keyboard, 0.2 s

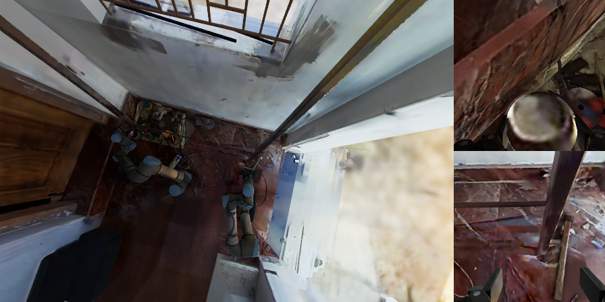R 176 1250 -20, 12 88 46, 97 -1 -24, 88. L -1055 1502 380, -27 86 43, 84 0 54, 72. Camera 1670, 0 99 11, 100 0 0

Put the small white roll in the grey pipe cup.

L> a1 f22 w2 x1
